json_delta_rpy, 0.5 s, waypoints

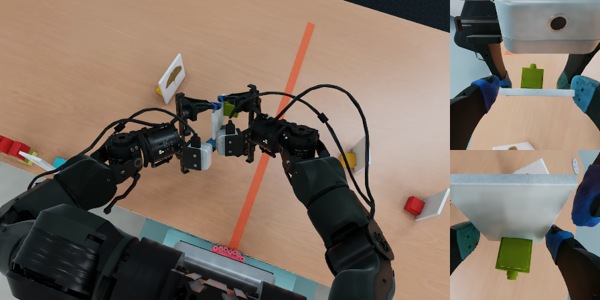R 334 104 137, 24 85 -47, 64 23 74, 59. L 297 104 172, 68 -62 -38, -63 -23 -74, 67. Camera 48 -2 915, 26 9 -96, 34 -94 0

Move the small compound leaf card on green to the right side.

{"right": {"position": {"x": -13.2, "y": -33.1, "z": 8.8}, "rotation": {"roll": 1.7, "pitch": 1.0, "yaw": -4.5}, "grip": 0.20}, "left": {"position": {"x": -24.4, "y": 26.8, "z": 16.5}, "rotation": {"roll": -0.3, "pitch": 0.0, "yaw": 1.3}, "grip": 0.90}}
